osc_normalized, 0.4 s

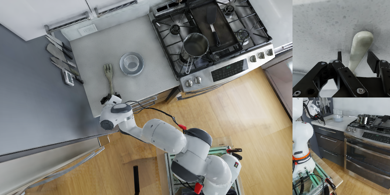R 550 583 14, 64 3 -76, -9 100 -3, 50. Camera 314 361 1017, 18 -1 -98, -11 -99 -1

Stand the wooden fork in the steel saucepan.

[-0.004, -0.001, 0.003, 0.000, 0.000, 0.000, -0.13]
